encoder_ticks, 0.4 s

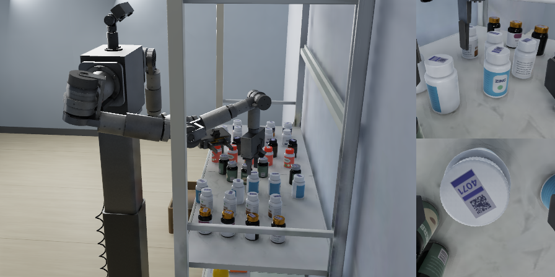R joints 166 -108 -105 -32 11 107 45, 562 -60 115, 1 1 -100, -35 -94 -1, 67. L joints -87 -75 146 -118 -5 21 -2, 438 30 157, 52 -84 -13, -85 -53 1, 68. Camera 558 -1776 867, -10 93 -34, 99 10 0
3933,818,851,1684,2173,3268,2563,67,1060,1200,3708,701,1993,2287,2030,68

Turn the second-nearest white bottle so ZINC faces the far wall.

3889,831,868,1596,2146,3315,2470,66,1060,1200,3708,701,1993,2287,2030,68
